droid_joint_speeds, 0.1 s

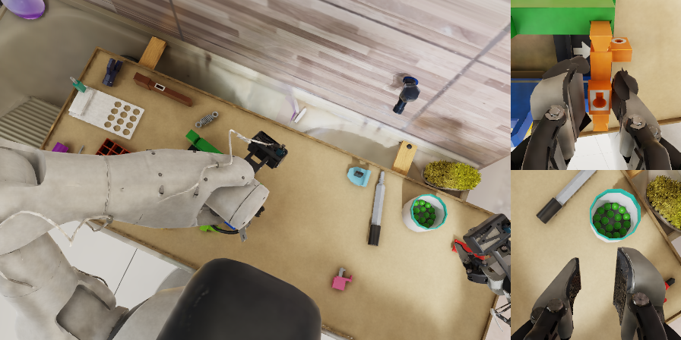R joints -97 1 129 -106 23 -36 78, 386 -329 208, 36 55 -75, 84 -54 2, 26. L joints 109 71 -136 -121 -83 37 -38, 309 75 123, 13 -4 -99, -24 -97 0, 17. Camera 189 1 1060, 19 8 -98, 40 -91 0

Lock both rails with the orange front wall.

[0.00, 0.00, 0.00, 0.00, 0.00, 0.00, 0.00, 0.77, -0.02, 0.01, 0.02, 0.00, -0.02, -0.02, 0.00, 1.00]
